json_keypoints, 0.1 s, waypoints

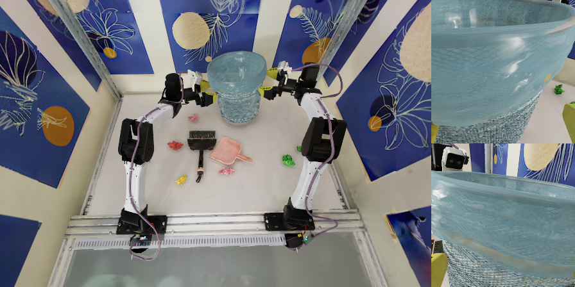R 550 -228 269, 39 92 -9, 92 -38 7, 96. L 538 -1 232, 26 -96 -7, -94 -27 23, 97. Camera -108 -5 846, 51 0 -86, -2 -100 -1
{"right": {"points": [503.7, -338.4, 280.5, 496.3, -206.1, 265.6, 603.7, -250.5, 273.2]}, "left": {"points": [506.8, 115.0, 240.8, 483.1, -16.4, 245.4, 592.6, 15.1, 218.4]}}

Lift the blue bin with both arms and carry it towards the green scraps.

{"right": {"points": [507.5, -330.6, 257.5, 499.3, -198.0, 244.5, 607.1, -242.9, 243.3]}, "left": {"points": [507.4, 115.6, 245.7, 485.3, -15.9, 249.9, 594.2, 16.9, 222.2]}}
